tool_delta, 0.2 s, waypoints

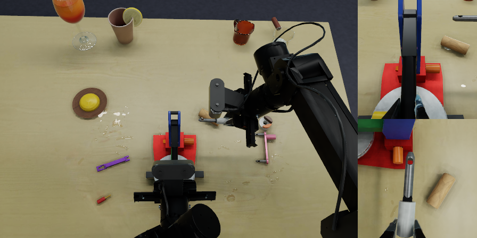R 116 628 289, -48 88 3, 6 0 100, 14. L -10 653 179, -1 44 90, 100 0 1, 14. Camera 746, 0 91 42, 100 0 0

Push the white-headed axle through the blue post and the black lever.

R518493503504503495486 L500500500500500501486
